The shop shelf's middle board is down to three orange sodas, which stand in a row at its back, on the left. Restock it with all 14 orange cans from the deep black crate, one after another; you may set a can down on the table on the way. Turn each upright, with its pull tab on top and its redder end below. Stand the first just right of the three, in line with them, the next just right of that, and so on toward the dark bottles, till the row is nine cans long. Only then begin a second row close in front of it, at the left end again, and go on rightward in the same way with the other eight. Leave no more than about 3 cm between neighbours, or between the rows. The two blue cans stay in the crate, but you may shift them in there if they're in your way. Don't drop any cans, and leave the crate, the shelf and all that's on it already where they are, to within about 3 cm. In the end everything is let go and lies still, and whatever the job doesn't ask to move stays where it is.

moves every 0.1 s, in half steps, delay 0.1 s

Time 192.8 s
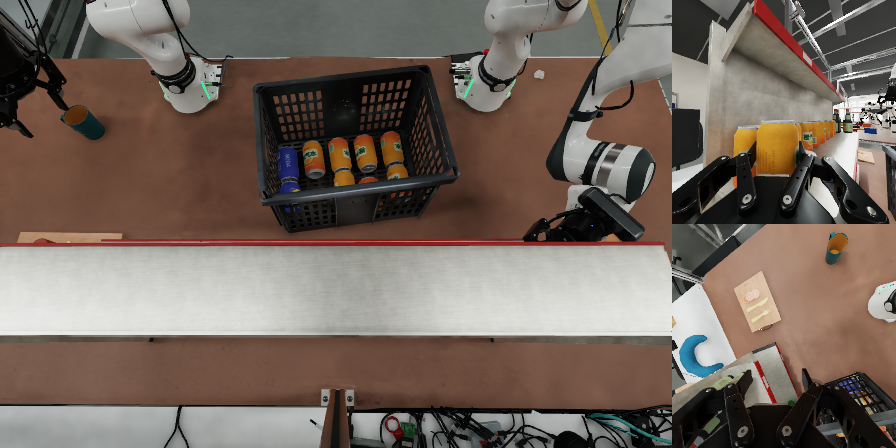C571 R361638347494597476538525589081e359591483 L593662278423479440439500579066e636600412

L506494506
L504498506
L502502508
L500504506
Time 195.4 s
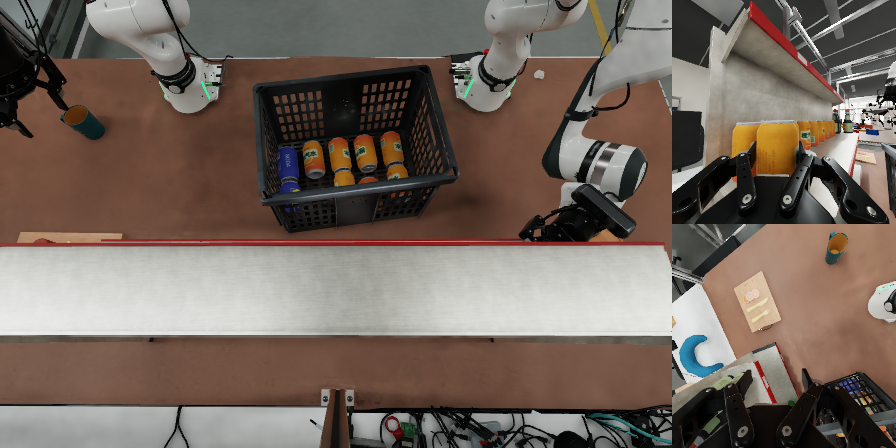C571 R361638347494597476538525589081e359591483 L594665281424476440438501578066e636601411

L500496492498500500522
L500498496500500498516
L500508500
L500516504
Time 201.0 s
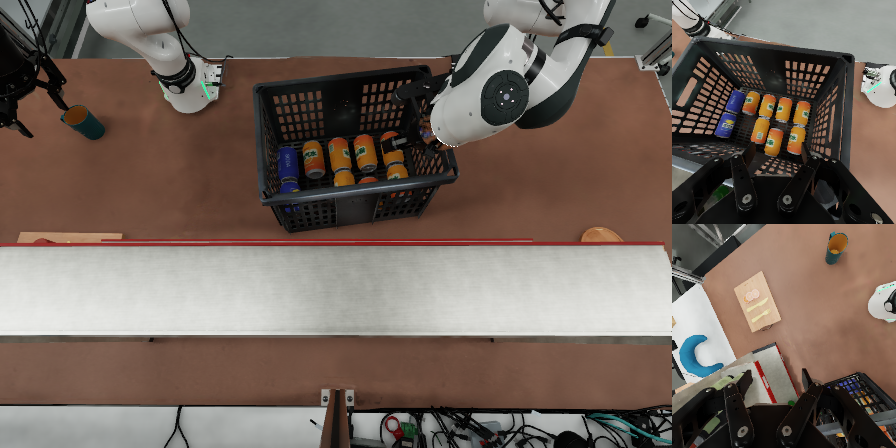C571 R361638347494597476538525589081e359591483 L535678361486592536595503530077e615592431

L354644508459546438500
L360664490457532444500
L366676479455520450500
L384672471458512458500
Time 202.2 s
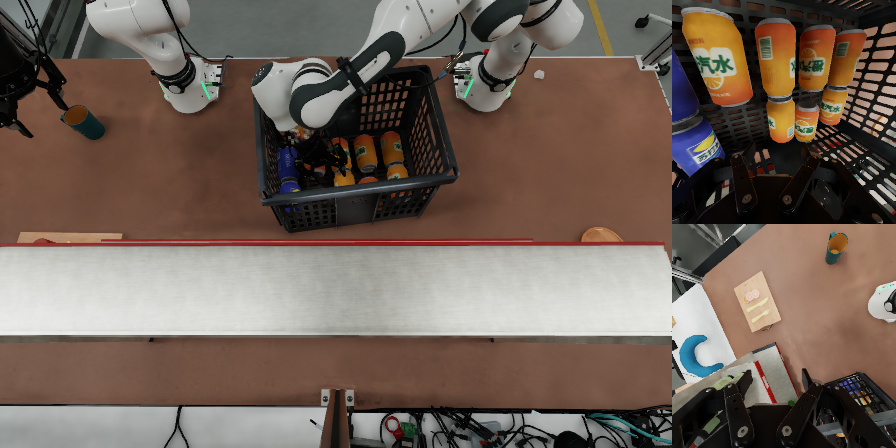C571 R361638347494597476538525589081e359591483 L495725360543585470590458509077e572624419

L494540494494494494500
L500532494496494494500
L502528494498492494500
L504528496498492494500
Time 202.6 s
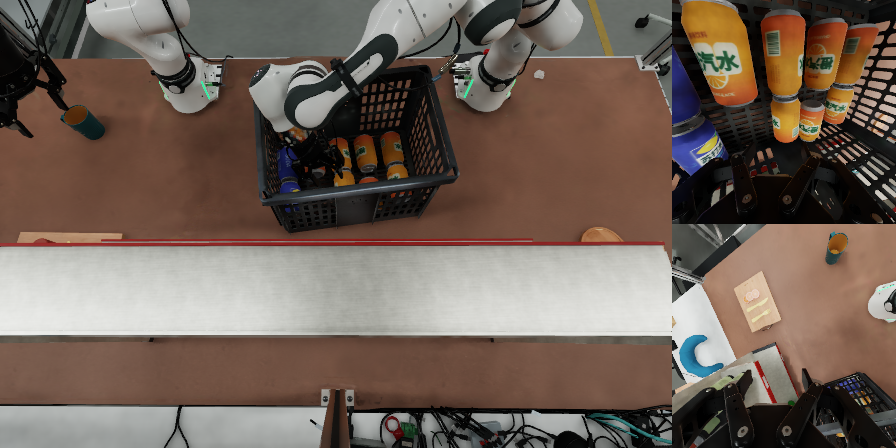C571 R361638347494597476538525589081e359591483 L494727359543584467590458510077e570627419

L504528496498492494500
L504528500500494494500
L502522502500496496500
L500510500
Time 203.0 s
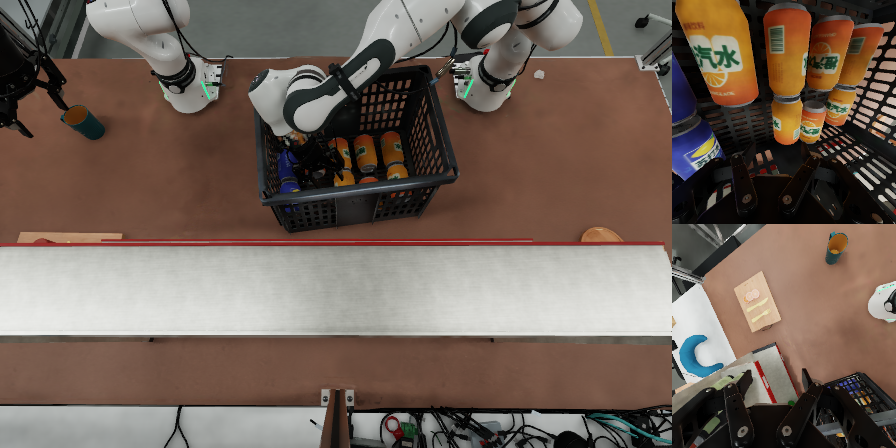C571 R361638347494597476538525589081e359591483 L494730359545583468589456513077e569629419

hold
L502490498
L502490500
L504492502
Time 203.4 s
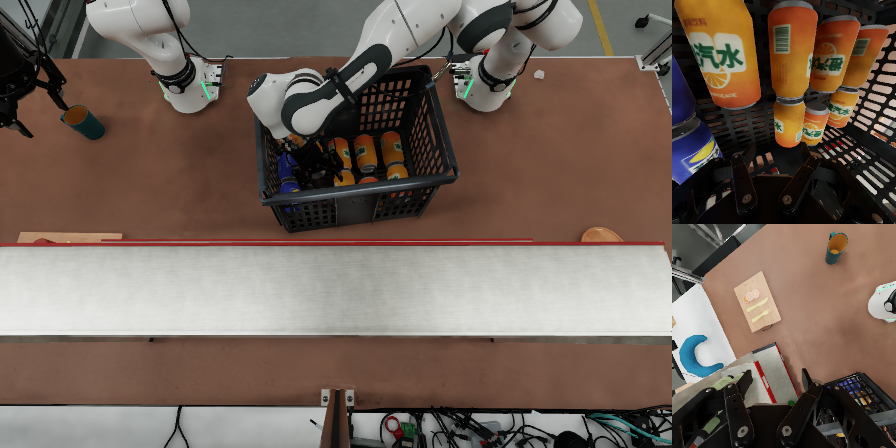C571 R361638347494597476538525589081e359591483 L494731358546583468589456514077e568631418

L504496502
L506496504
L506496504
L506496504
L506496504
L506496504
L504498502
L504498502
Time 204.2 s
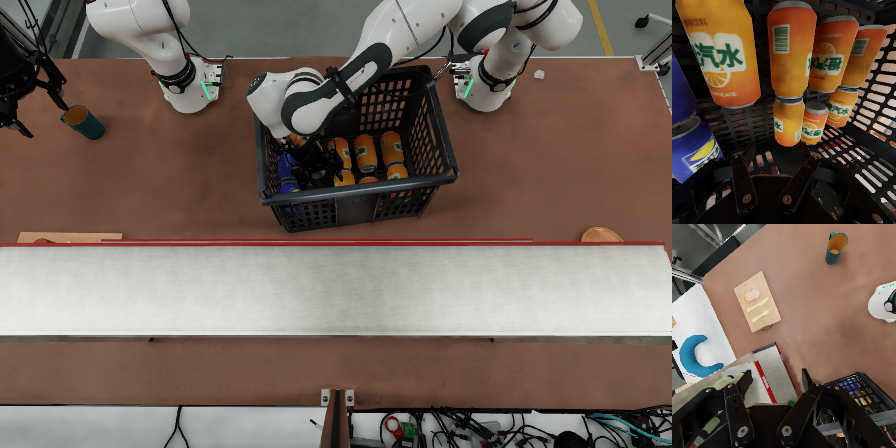C571 R361638347494597476538525589081e359591483 L494731359546583468589456514077e568631419

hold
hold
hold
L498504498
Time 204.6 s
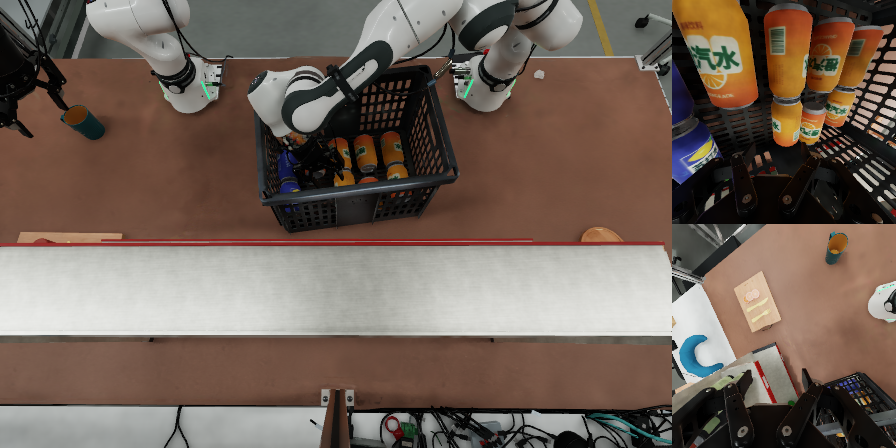C571 R361638347494597476538525589081e359591483 L495730359547582468588455513077e569630419

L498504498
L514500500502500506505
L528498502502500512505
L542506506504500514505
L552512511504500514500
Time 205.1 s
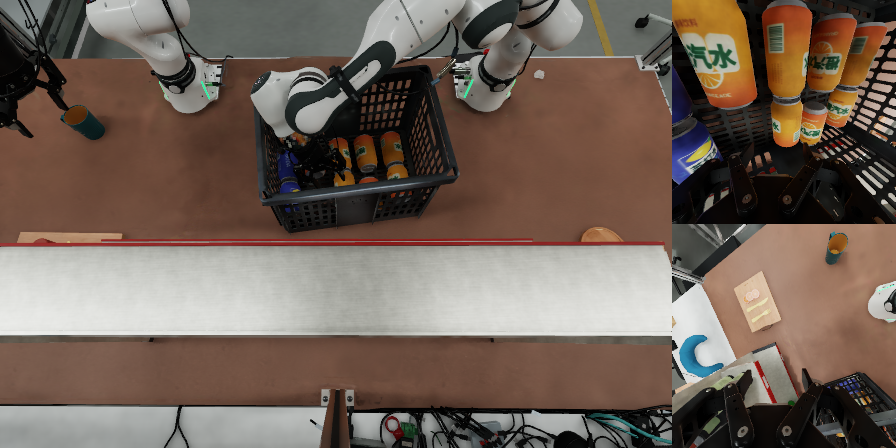C571 R361638347494597476538525589081e359591483 L496731358544584468590457512081e570628418

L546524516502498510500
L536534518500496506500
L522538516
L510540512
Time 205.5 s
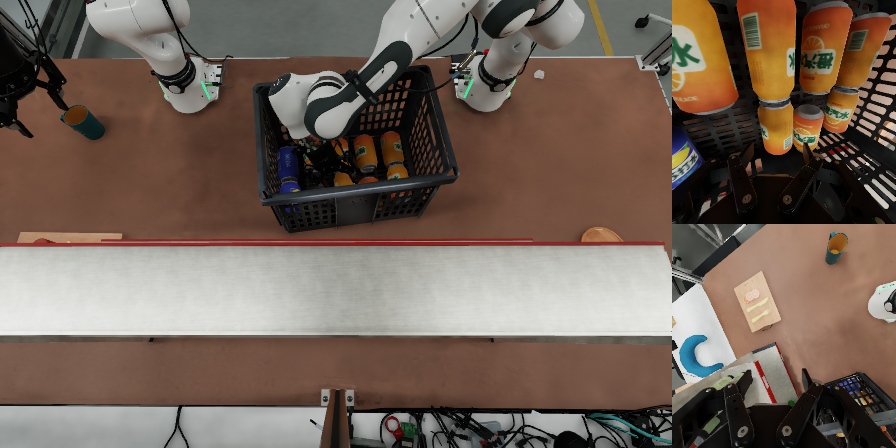C571 R361638347494597476538525589081e359591483 L503734359541586469591460511082e576621417

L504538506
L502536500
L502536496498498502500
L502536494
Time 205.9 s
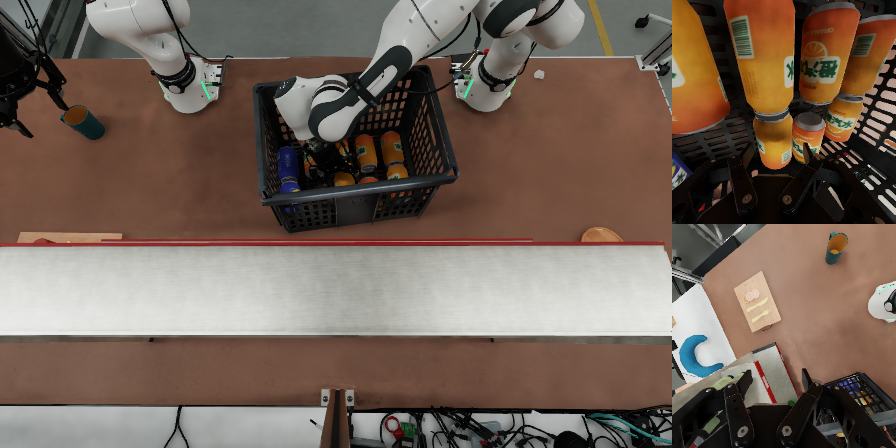C571 R361638347494597476538525589081e359591483 L505739361541586469591460511082e576621417

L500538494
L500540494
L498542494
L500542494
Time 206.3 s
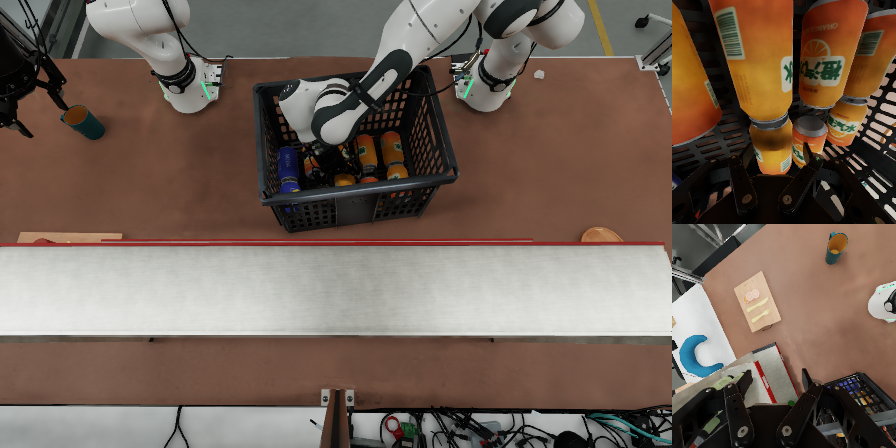C571 R361638347494597476538525589081e359591483 L507742361541586468591460510082e576621417

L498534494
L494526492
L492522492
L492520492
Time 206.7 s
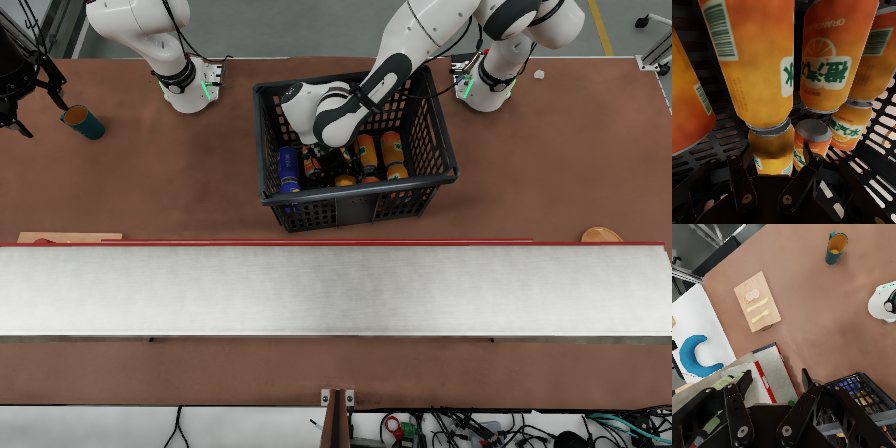C571 R361638347494597476538525589081e359591483 L508744362541586468591460510082e576622416

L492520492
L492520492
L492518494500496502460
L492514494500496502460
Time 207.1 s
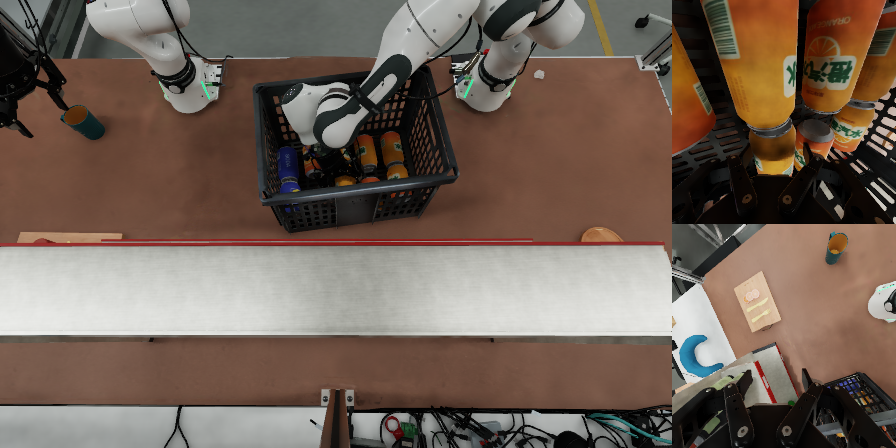C571 R361638347494597476538525589081e359591483 L508746361541586468591461511081e576622416

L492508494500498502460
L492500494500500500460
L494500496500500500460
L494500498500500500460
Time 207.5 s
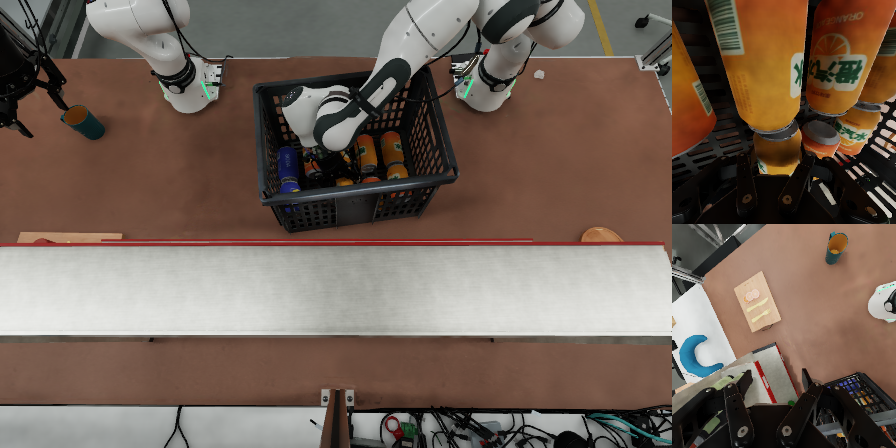C571 R361638347494597476538525589081e359591483 L507747361541586469591461512066e576623415

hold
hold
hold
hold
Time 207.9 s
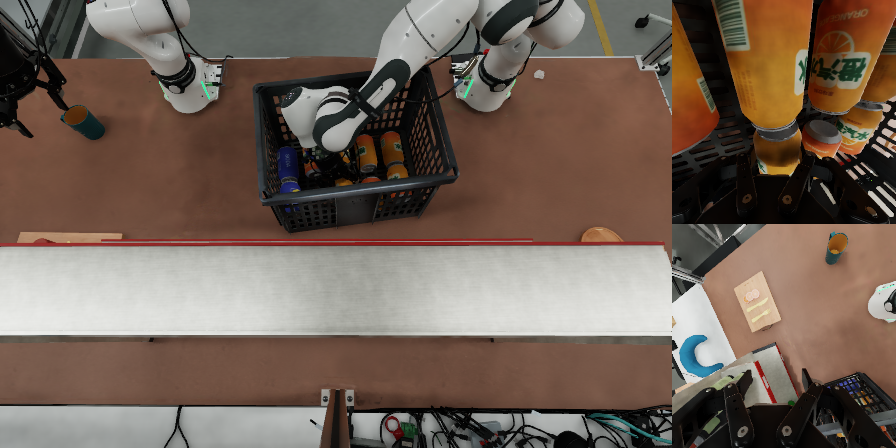C571 R361638347494597476538525589081e359591483 L507747360540586469591462513066e575624415

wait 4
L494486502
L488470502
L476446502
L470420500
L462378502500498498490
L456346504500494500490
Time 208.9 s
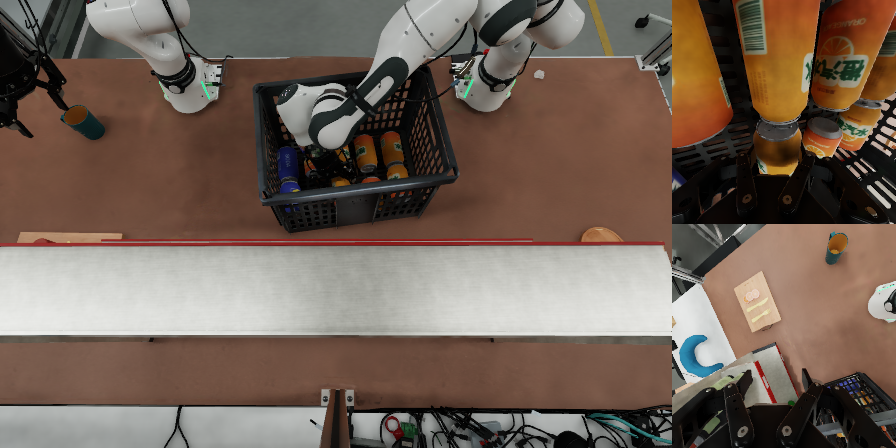C571 R361638347494597476538525589081e359591483 L503743360540586468592462513066e575624415

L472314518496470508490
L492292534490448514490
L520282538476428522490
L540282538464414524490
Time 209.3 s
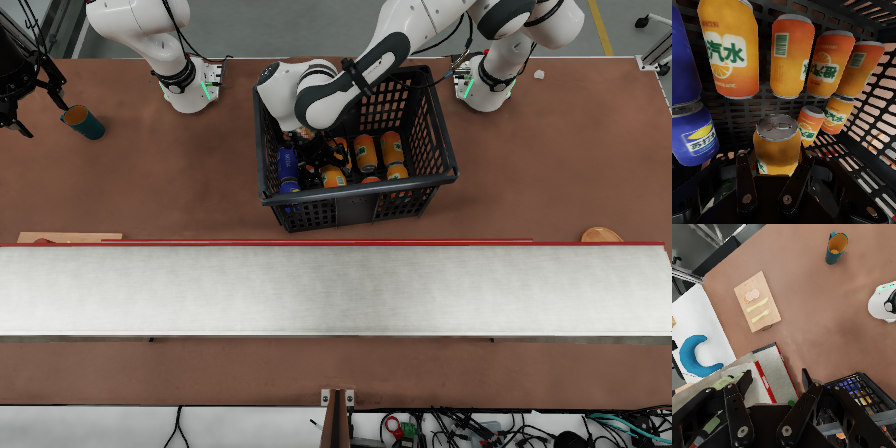C571 R361638347494597476538525589081e359591483 L497722360541586470590468529066e576621418

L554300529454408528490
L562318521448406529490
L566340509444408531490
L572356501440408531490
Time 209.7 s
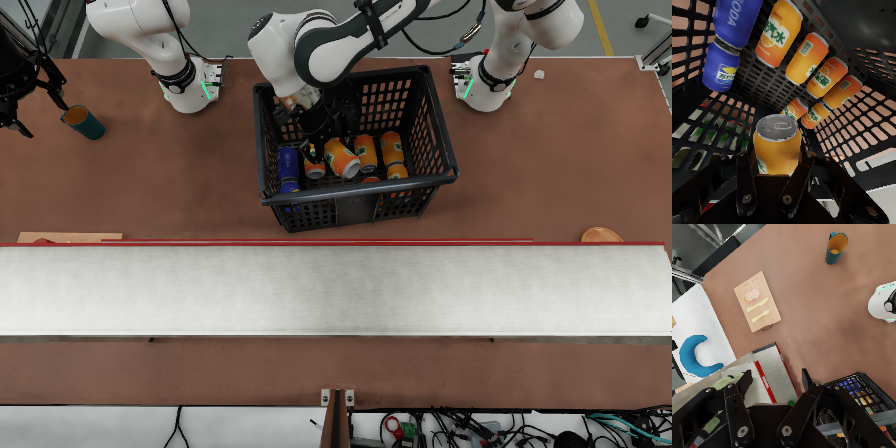C571 R361638347494597476538525589081e359591483 L501695361542585468569493572066e581611425

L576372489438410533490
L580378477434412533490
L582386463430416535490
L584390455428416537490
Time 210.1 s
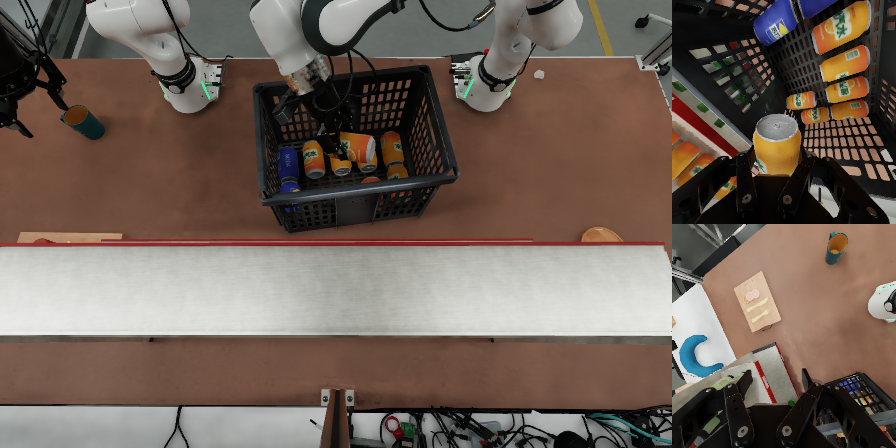C571 R361638347494597476538525589081e359591483 L507679357544581462526529592066e585605430

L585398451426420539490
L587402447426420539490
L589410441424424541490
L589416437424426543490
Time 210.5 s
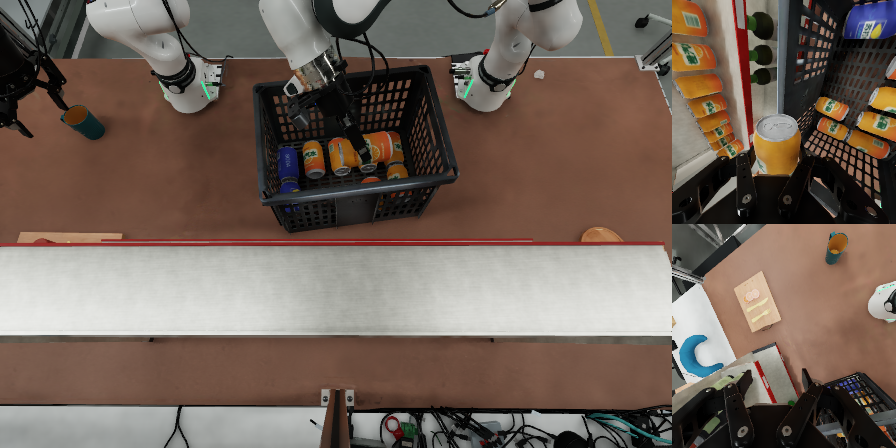C571 R361638347494597476538525589081e359591483 L517667345548573451473566571066e590602432

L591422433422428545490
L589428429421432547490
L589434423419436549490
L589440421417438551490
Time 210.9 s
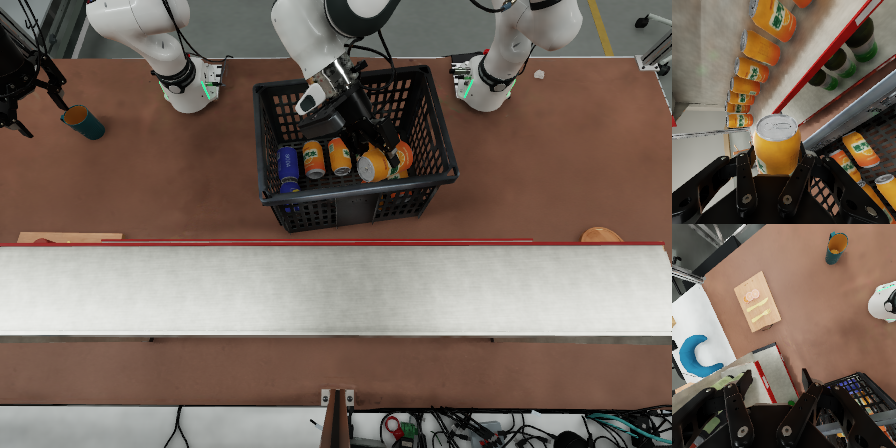C571 R361638347494597476538525589081e359591483 L526660333553563443441575529066e592601432

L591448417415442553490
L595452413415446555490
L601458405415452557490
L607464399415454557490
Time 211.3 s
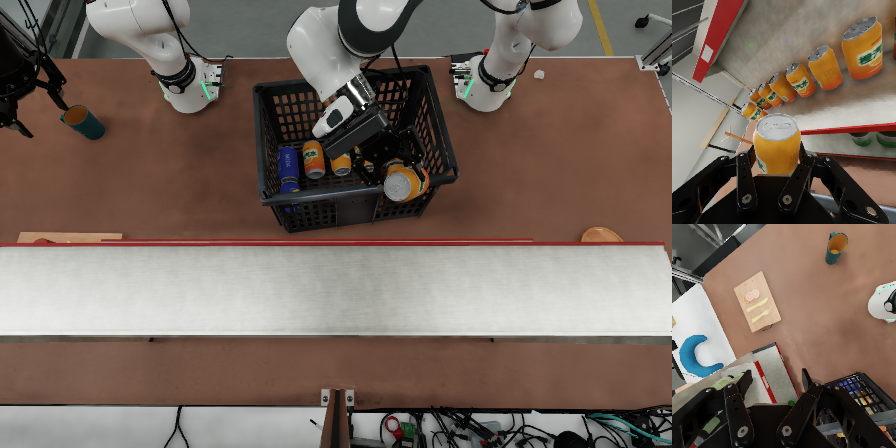C571 R361638347494597476538525589081e359591483 L538655316558548434421553469066e594600430

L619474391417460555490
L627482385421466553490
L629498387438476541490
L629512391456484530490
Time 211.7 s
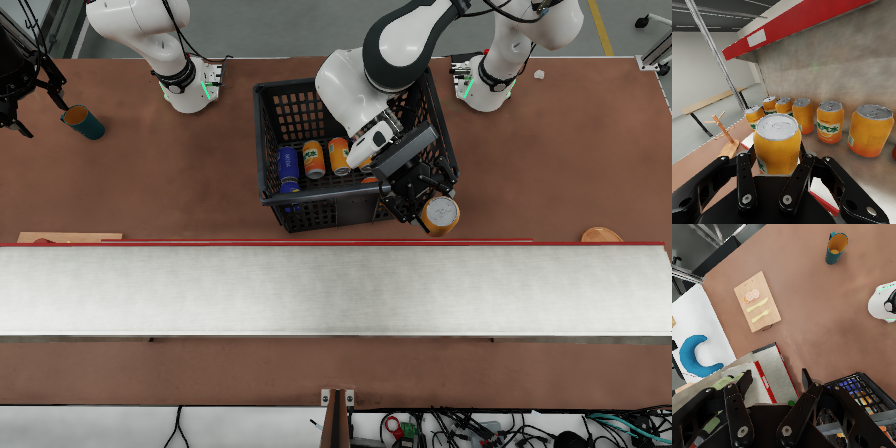C571 R361638347494597476538525589081e359591483 L552654300561536429421517441066e596600426

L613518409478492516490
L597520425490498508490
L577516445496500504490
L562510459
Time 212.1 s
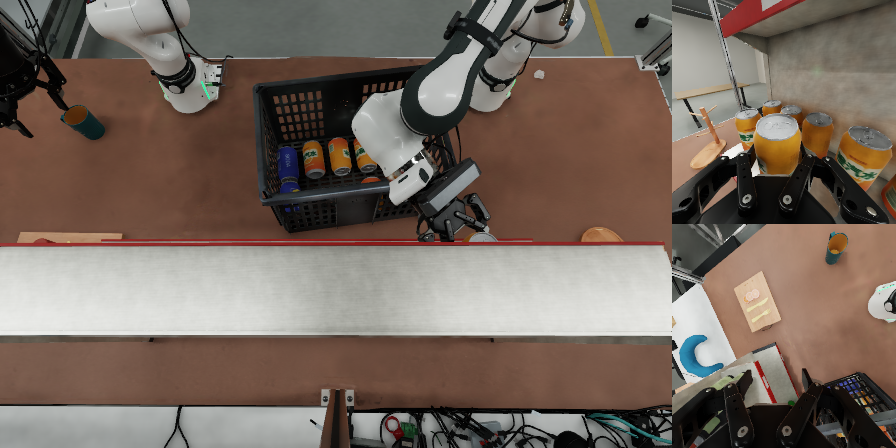C571 R361638347494597476538525589081e359591483 L568661284561532428423503436066e598602421

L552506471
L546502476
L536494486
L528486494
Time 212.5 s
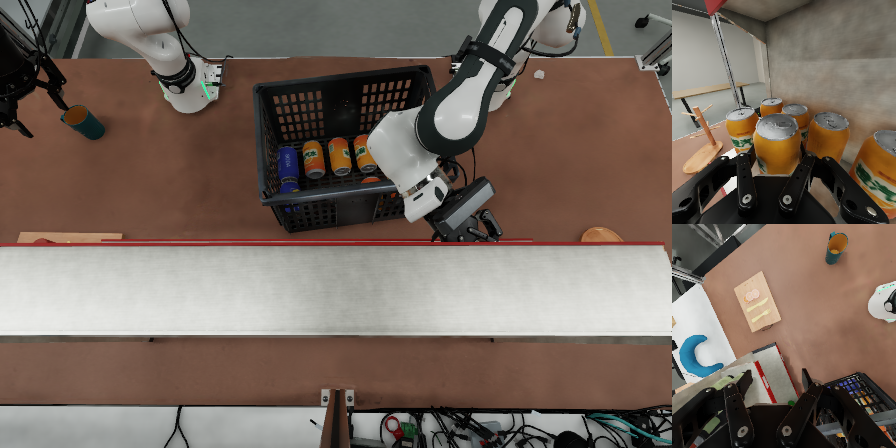C571 R361638347494597476538525589081e359591483 L575666278561532428423503436066e599603418

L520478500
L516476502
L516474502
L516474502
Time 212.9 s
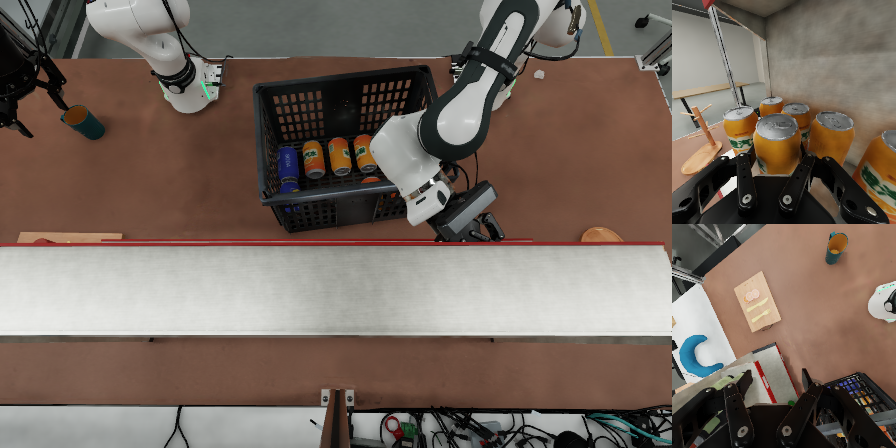C571 R361638347494597476538525589081e359591483 L575666278561532428423502436066e599603418

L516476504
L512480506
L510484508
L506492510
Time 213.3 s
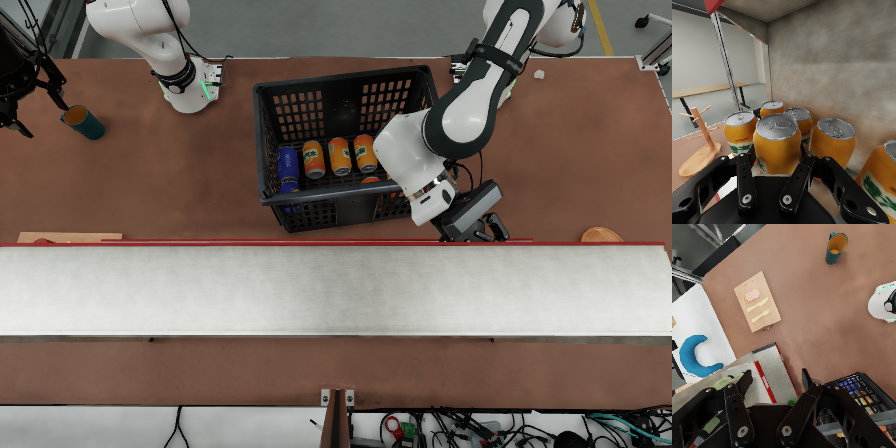C571 R361638347494597476538525589081e359591483 L577664277561532427423501436066e600602418

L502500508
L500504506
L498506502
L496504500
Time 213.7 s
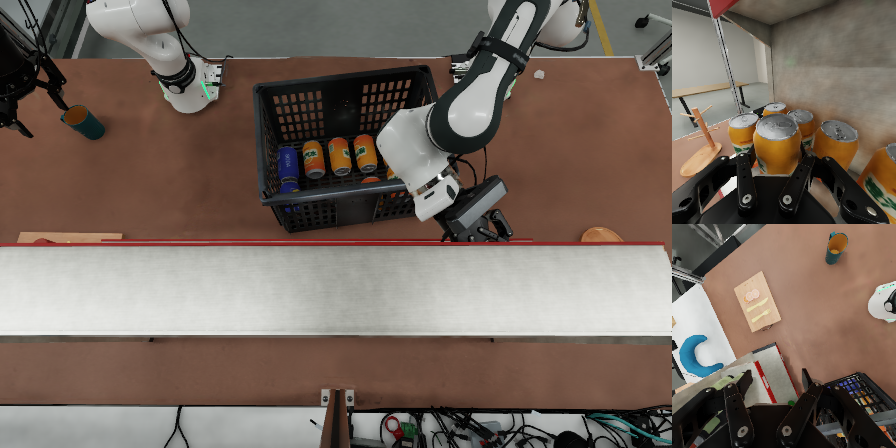C571 R361638347494597476538525589081e359591483 L578663278561532427423501436066e601601420

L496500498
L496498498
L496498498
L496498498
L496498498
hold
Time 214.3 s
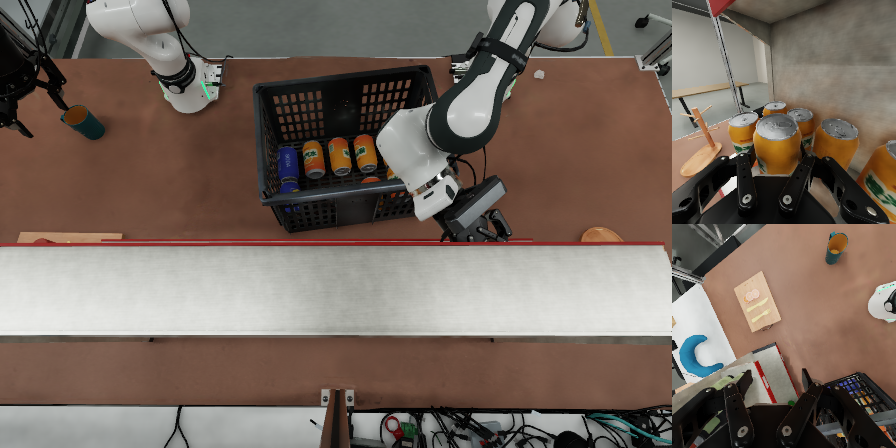C571 R361638347494597476538525589081e359591483 L577663279560532427423501436066e601601420

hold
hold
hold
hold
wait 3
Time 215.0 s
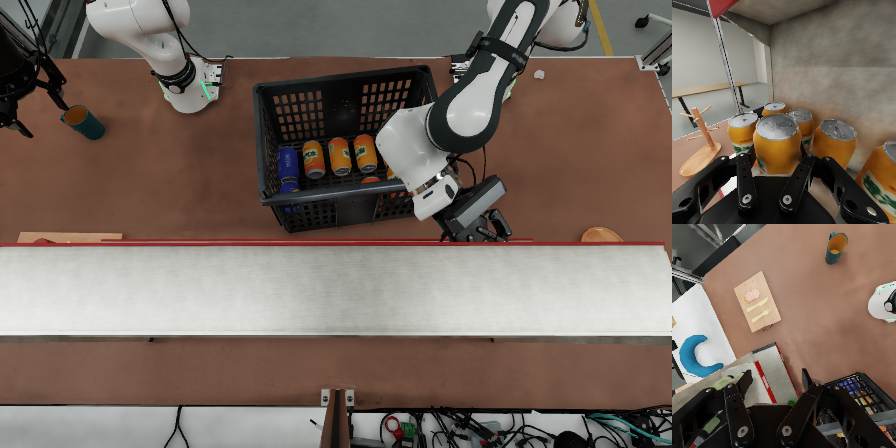C571 R361638347494597476538525589081e359591483 L577663278560532427423500436066e601601420

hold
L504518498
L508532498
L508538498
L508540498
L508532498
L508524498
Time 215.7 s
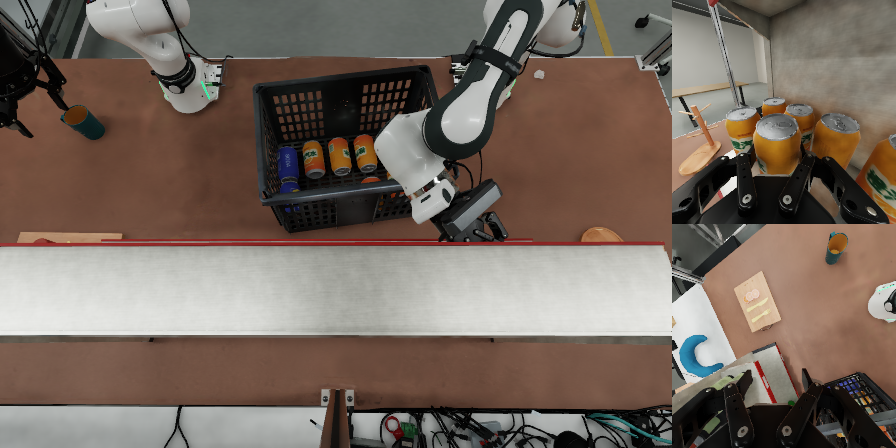C571 R361638347494597476538525589081e359591483 L577667278561532427423501436066e600602419

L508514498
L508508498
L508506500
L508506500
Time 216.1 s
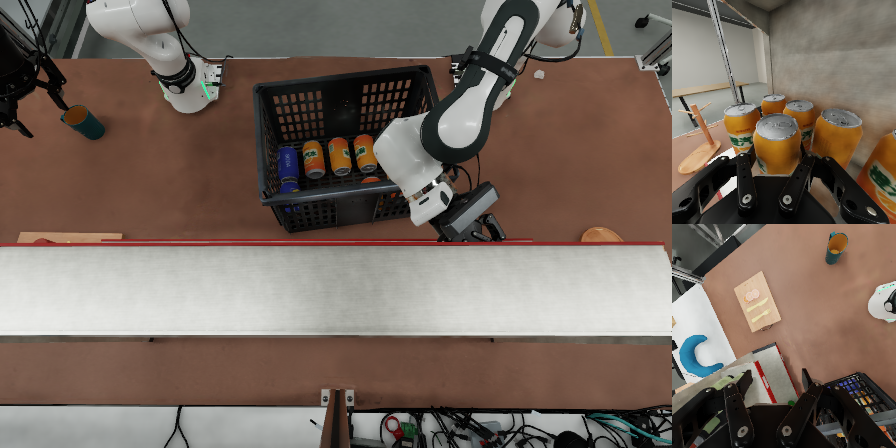C571 R361638347494597476538525589081e359591483 L577668278561532427423501436066e600603418

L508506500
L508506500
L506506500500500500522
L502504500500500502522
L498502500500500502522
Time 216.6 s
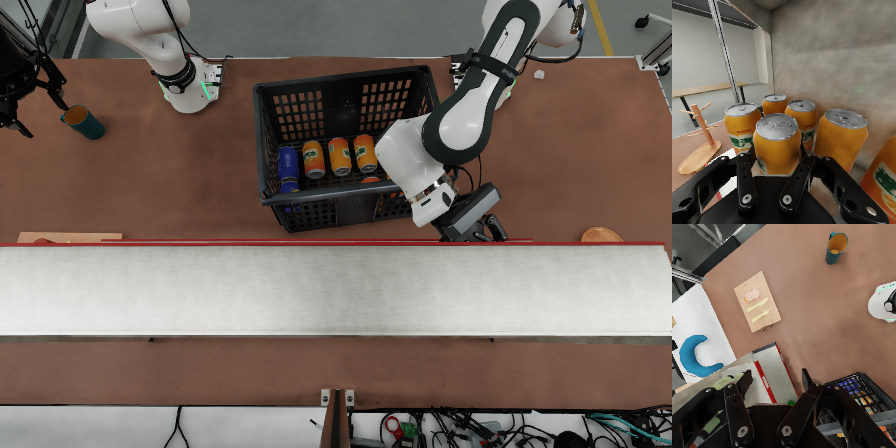C571 R361638347494597476538525589081e359591483 L578669278561531428424501436070e600603418

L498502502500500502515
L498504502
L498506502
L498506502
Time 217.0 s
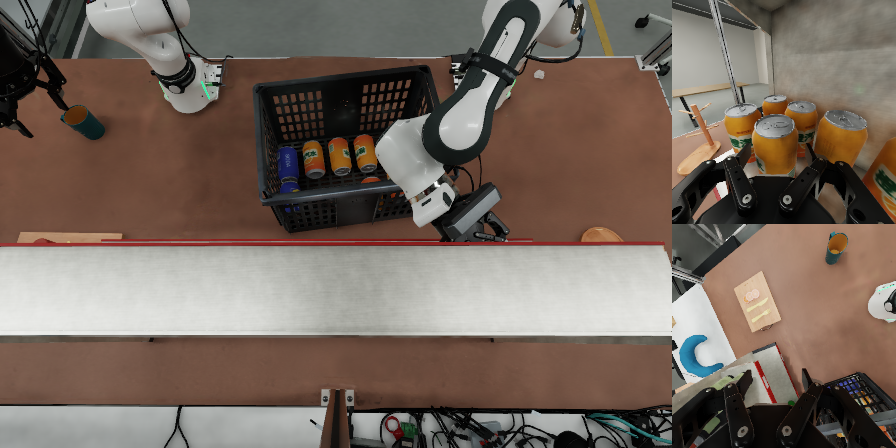C571 R361638347494597476538525589081e359591483 L578668278561531427423500436088e600603418

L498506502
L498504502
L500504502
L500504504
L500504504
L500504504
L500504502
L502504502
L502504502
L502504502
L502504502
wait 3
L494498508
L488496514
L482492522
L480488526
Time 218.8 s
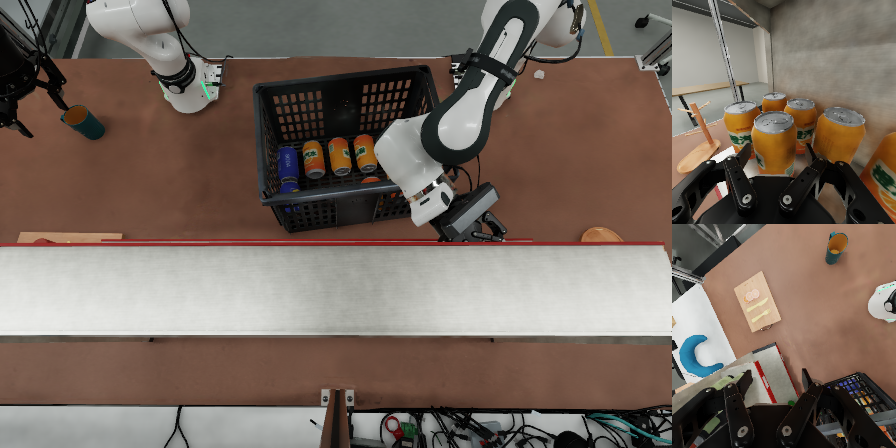C571 R361638347494597476538525589081e359591483 L577669278561532427423500436088e600603418

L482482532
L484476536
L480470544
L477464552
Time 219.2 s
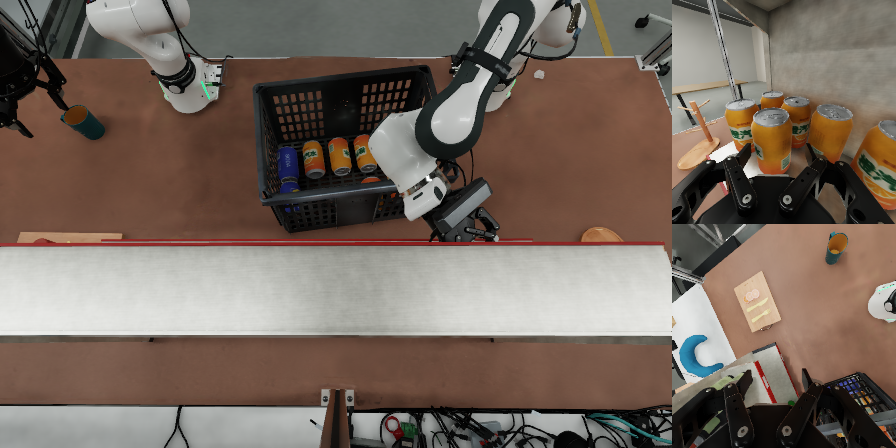C571 R361638347494597476538525589081e359591483 L573669281560533427423499437088e600602419

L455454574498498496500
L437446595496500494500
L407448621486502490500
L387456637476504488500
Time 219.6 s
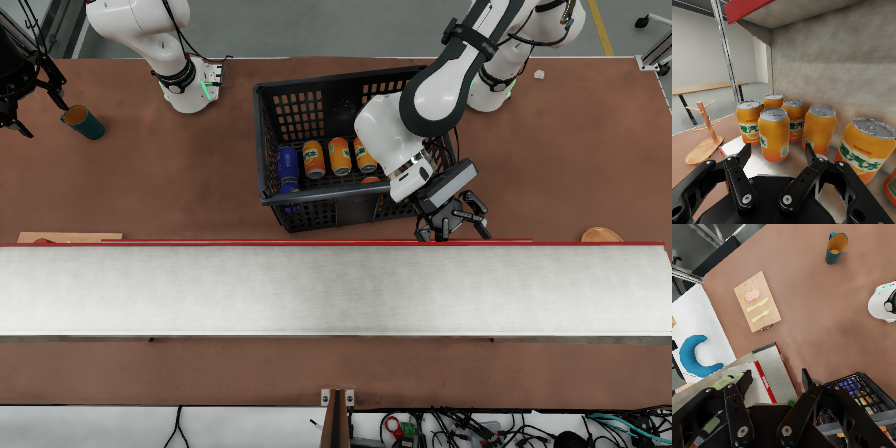C571 R361638347494597476538525589081e359591483 L565664290560531426423499437088e599600423

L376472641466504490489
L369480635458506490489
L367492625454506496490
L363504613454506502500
